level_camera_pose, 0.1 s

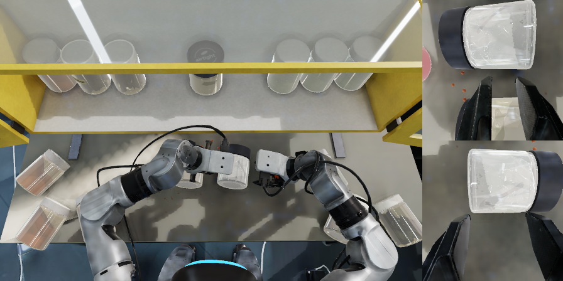R 119 699 225, -61 77 18, 16 -11 98, 47. L 7 695 241, 46 88 14, -16 24 -96, 19. Camera 805, 0 91 41, 100 0 0
R530675306439577518516489598047 L502674310546588514484524404019

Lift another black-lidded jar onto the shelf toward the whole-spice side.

R530677307439577518516489598048 L502676311546587514484524404018
